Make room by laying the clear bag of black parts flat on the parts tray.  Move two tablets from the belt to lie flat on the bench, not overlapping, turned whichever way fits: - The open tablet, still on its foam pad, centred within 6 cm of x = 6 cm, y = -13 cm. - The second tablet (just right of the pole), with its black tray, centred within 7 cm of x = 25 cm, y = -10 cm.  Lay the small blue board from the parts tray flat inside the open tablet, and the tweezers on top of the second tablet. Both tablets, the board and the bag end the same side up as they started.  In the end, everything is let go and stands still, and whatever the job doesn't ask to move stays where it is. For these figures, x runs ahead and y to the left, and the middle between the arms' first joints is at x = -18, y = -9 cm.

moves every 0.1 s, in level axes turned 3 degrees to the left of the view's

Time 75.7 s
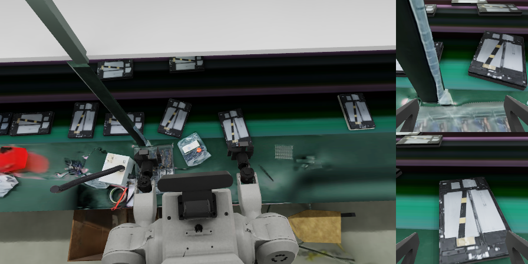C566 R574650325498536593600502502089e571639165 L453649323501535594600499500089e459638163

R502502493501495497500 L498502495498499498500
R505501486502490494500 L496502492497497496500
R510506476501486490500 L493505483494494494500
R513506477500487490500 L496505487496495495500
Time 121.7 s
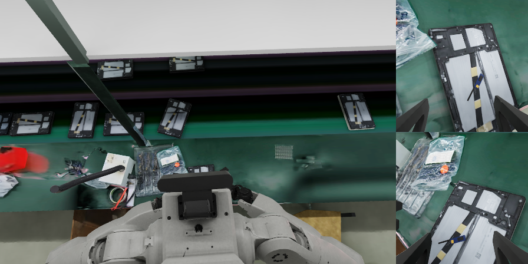C566 R532655276434555551575542551063e647607177 L501656270544575549590463476068e381611193

R508509526510489492500 L476498508507494507500e496492487
R508508529510489491500 L470495510508494508505e493487485
R508506529510490491500 L478501502503496506505
R507506531511489492500 L472497506506494507500
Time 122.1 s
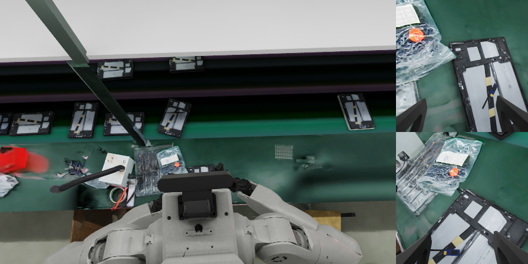C566 R528655282426552543564534569063e649609188 L495654273538573557593469479073e380608189

R508506531510491492500 L476499507505495506500
R508507533510491491500 L468495511507497508506e487481492
R507506531509493492500 L476498506504499506506e493487490
R506505533509492492500 L470497506505499508500
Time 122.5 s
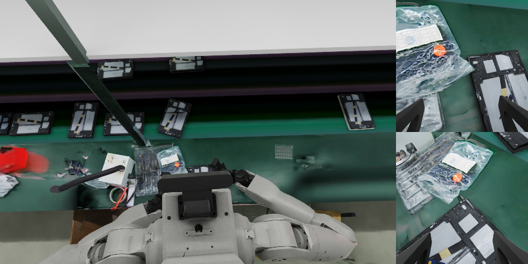C566 R525655289422552534552525582063e649612199 L487652277532570564595474480078e377603187

R507506531508493492500 L479501501502500506500
R504506533508493492500 L469495509507501509505
R504506532508494492500 L476497508506501508505e489482497
R502506532507494492500 L469494510508502510500e484473499
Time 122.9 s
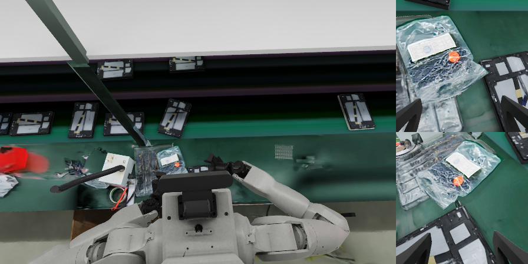C566 R522656294420554524540518590063e647615209 L480649280530567568595482476083e371596188

R504506531507495492500 L478499503504501507500
R502507532507494491500 L473497504507502509505
R502508529506494491500 L477497506506501508505
R496508535506490489500 L470494511509501510500e486473504
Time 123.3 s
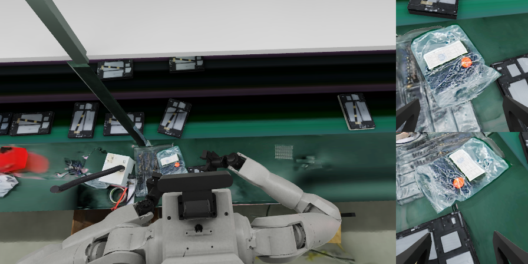C566 R518657299420559514527513595063e643618221 L474647281528563572595490472087e367588189

R489511538507485487500 L472495509508500509500e490478500
R483514541507481484500e474505569 L474497506508499508500
R477516543507477482500e467502579 L483502500504499506500
R472519544508473481500e460498589 L488502501502499505500
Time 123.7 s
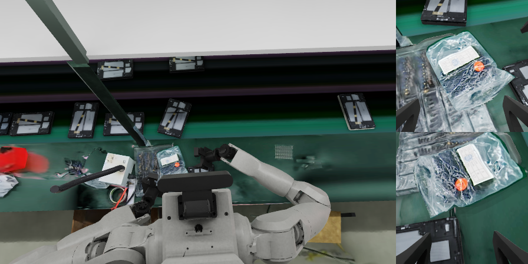C566 R511660303425566500508510599063e637620236 L469646282525560576596497471087e365583189

R468521545509470480500e455493594 L492500503501499503500
R464522547511467480500e448489598 L492500503501499503500
R468520546512470482500e451487589 L492499504502498503500e501500496
R472518544512472484500e454486579 L492499504502498503500e502501495
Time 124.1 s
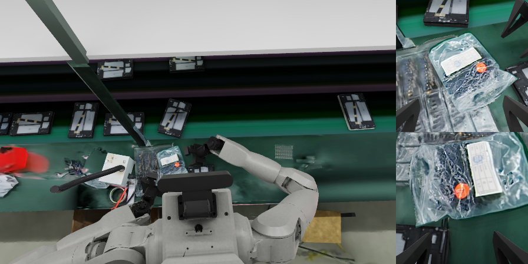C566 R503665307434574485486508599063e628620253 L467645283524559577596499471087e365583189

R480513540511479487500e464487562 L495501501
R489509536510487490500e475488544 L498502500
R497504531508495494500e487491526
R504501525506501498500
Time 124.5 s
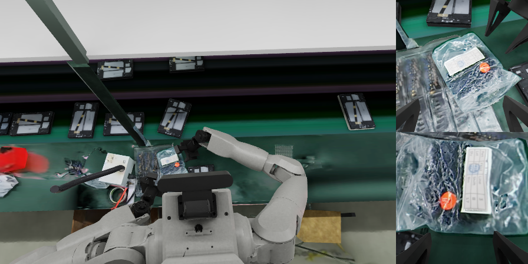C566 R496666312444580478468504595063e618618267 L467646283523559577596500472087e365583188

R510504518505504499500
R513508516504504498500
R511508515504504498500
R510507515504504499500
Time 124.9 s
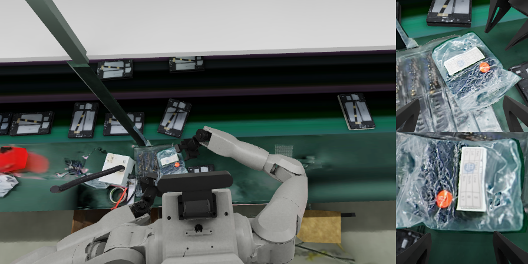C566 R497666314444580480469502595063e619617267 L467646283523559577596500472087e365583188

R508505512503503499500
R505504506
R502501504
R500500502
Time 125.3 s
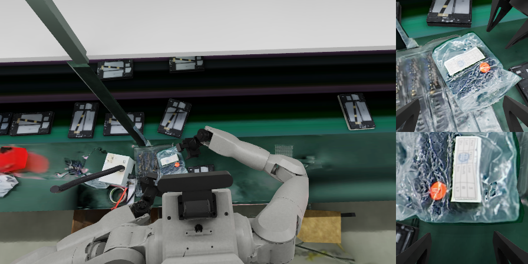C566 R498667316444581482471501596063e620617267 L467646283523559577596500472087e365583188

hold
R500505500
R500510499
R499519498500499500500
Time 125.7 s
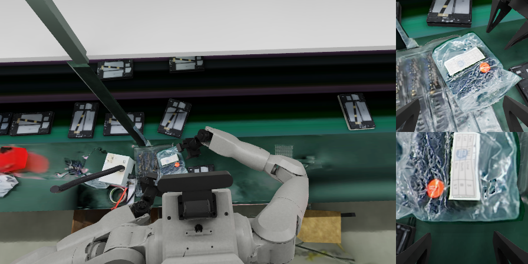C566 R499670317444581483471500596063e619618266 L467646283523559577596500472087e365583188

R498524496
R494521495
R488515492
R480506494500501500500
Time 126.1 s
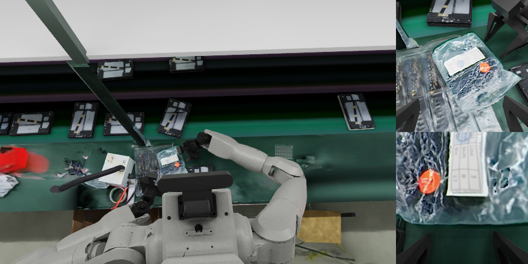C566 R497677316444581483472501596063e617620265 L467646283523559577596500472087e365583188

R474500496500503500500
R470499495500504500500
R468499494500505501500
R469499494499505501500
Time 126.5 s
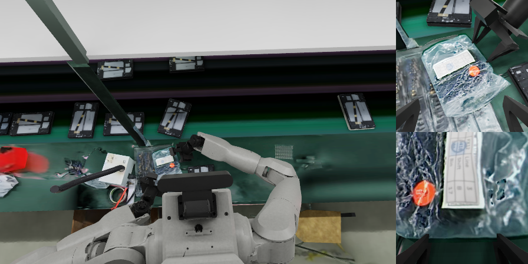C566 R487677314444582487477500597063e610624265 L467646283523559577596500472087e365583188

R470500494499505501500
R474499495499504501500
R477498495500503501500
R484499497
